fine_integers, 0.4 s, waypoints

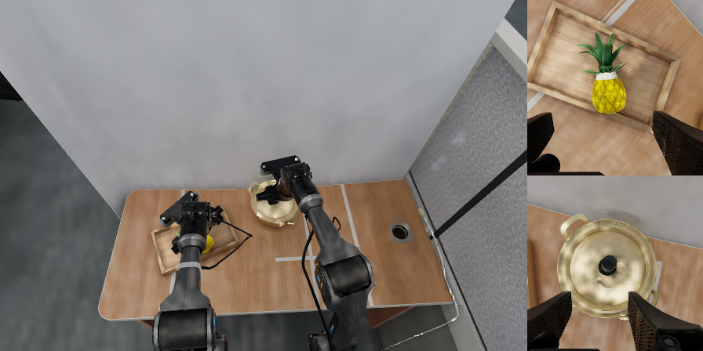R 406 -49 175, 34 10 -93, 25 -97 -2, 53. L 296 194 154, 24 12 -96, 70 -71 8, 93. Camera -83 32 998, 57 -3 -82, -4 -100 1
40579,-4929,17456,-30060,-3797,-5498,5275,29617,19361,15405,-28541,-11818,-4170,9308

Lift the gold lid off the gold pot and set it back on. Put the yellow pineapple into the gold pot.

41920,-4398,16022,-30362,-4106,-4723,5032,30841,20132,14202,-27768,-12888,-2845,9304
